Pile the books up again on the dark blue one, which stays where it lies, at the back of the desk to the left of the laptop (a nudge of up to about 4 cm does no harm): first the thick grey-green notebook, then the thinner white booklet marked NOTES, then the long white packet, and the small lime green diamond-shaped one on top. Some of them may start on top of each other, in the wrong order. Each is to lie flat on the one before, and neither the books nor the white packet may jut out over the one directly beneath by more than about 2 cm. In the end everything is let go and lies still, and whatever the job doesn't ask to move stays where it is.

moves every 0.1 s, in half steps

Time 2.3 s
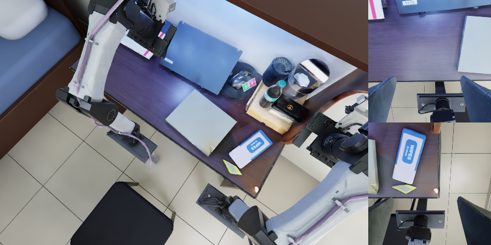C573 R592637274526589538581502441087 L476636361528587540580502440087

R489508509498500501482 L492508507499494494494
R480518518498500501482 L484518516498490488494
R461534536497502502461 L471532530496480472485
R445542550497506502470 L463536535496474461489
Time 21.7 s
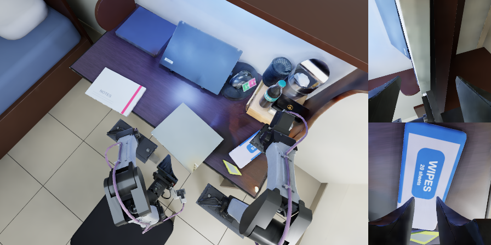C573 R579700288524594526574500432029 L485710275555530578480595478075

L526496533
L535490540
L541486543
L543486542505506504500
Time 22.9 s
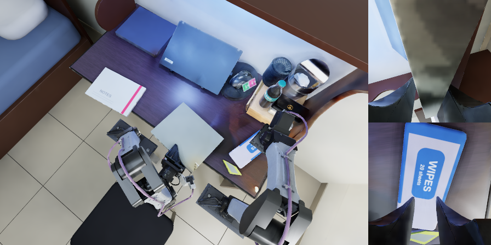C573 R579700288524594526574500432029 L493707288554530578480595477032

L510434506498504504469
L510424510495504507470
L513410518490502515472
L511404524484502521474
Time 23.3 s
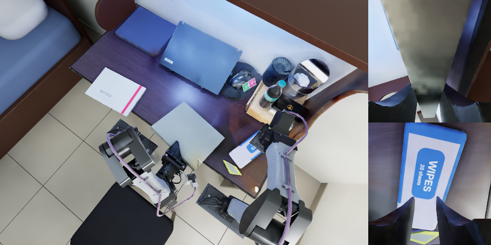C573 R579700288524594526574500432029 L495694290554536576477593472025

L508404526480502525476
L505402529485504530477
L505418525494508526477
L511430515499510522490
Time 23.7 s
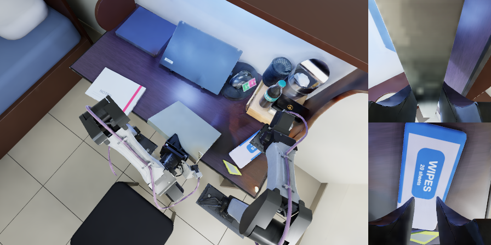C573 R579700288524594526574500432029 L494685294545554572467584457024

L521442504505514509490
L526448501509512499490
L528452500510512494490
L528452500511512491490
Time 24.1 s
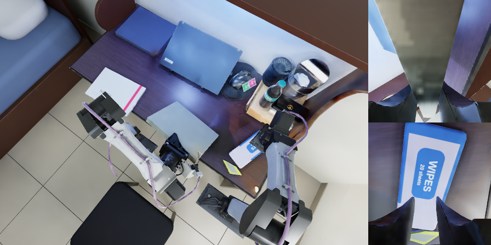C573 R579700288524594526574500432029 L493684294542558570462581455024

L529452502511512491490
L529452502511512491490
L527456503512510489490
L524464505512508489490
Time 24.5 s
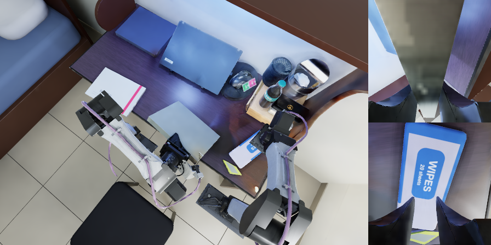C573 R579700288524594526574500432029 L494681294543559569460580456024

L517474506512506489490
L515480505509504488490
L511484503506502490490
L508490502503502494490
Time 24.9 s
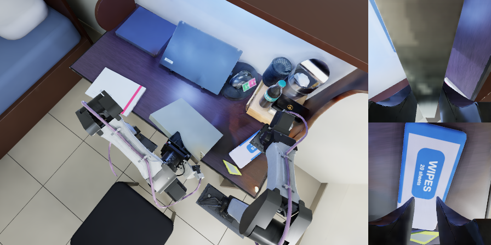C573 R579700288524594526574500432029 L496679294546554570461583461024

L504494500
hold
hold
hold
hold
